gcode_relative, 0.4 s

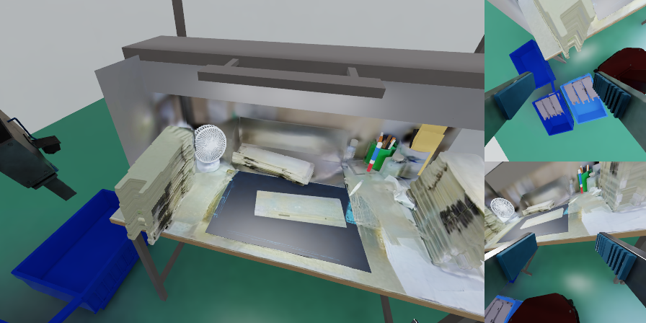R 207 -380 116, 93 1 -36, -11 -95 -31, 74. L 404 376 339, 30 -3 -95, -64 -75 -18, 74. Base. Head 0 37. Camera 53 -1 656, 80 0 -60, 0 -100 0

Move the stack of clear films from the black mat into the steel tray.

M100 (base) 19.7 -5.5 2.3
